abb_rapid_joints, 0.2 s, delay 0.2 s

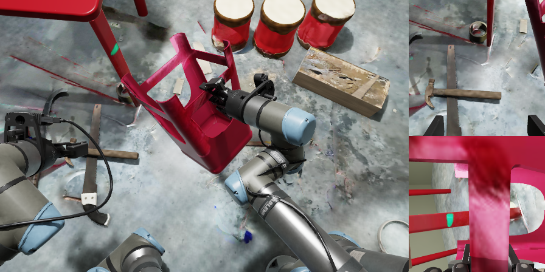R joints -54 -85 -115 -9 101 85, 540 -12 424, 59 64 -49, -33 -36 -87, 36. L joints -47 -53 -110 -86 72 41, 374 356 431, 48 -1 -87, -2 -100 0, 88. Camera 150 -4 1080, 36 0 -93, 0 -100 0
T_ROB_R: MoveAbsJ [-53.6,-85.3,-115.0,-8.8,101.0,84.6], vmax, fine, tool0;
T_ROB_R: g_MoveTo 36.1;
T_ROB_L: MoveAbsJ [-46.6,-53.4,-109.7,-85.9,71.7,40.8], vmax, fine, tool0;
T_ROB_L: g_MoveTo 87.6;

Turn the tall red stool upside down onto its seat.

T_ROB_R: MoveAbsJ [-46.2,-84.4,-116.5,-6.0,84.9,93.1], vmax, fine, tool0;
T_ROB_R: g_MoveTo 0.2;
